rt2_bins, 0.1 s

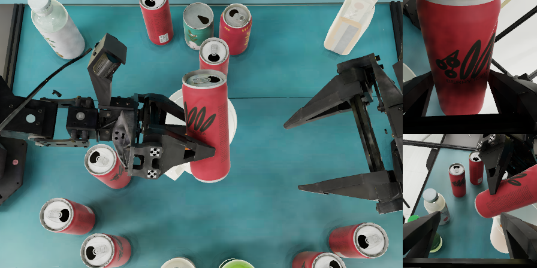R -65 -97 390, -14 86 -50, 99 17 1, 64. L -17 7 290, -3 -98 -20, -71 -12 69, 55. Camera -165 6 807, 28 1 -96, 0 -100 -1

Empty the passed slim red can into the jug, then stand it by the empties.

0 128 128 128 128 128 128 0 139 131 129 128 119 132 85
